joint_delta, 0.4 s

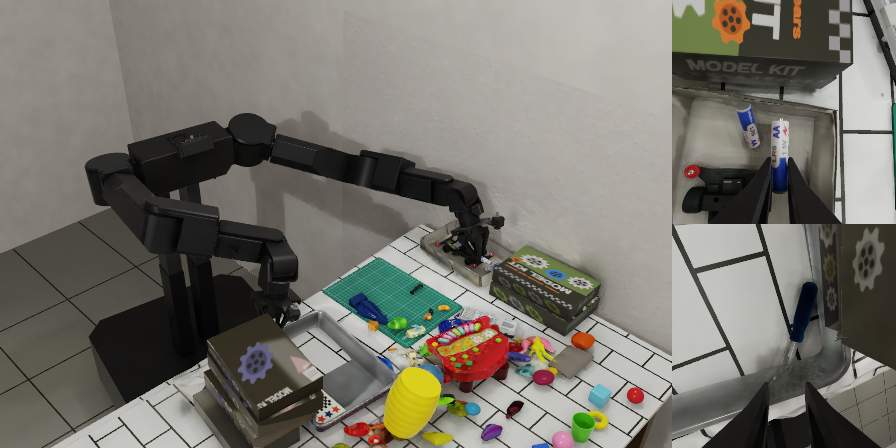R joints -100 2 112 -69 -111 -70 71, 665 -46 69, 14 -26 -96, -13 -96 24, 27. L joints 67 -50 -39 41 62 -7 -69, 715 569 60, 51 1 -86, 18 -98 10, 12. Torso joints 160. Base. Camera 1783 -621 1225, -68 46 -56, 56 83 0

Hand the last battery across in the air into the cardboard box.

R504501500500502500498501 L500504488495480505524493 B500500500
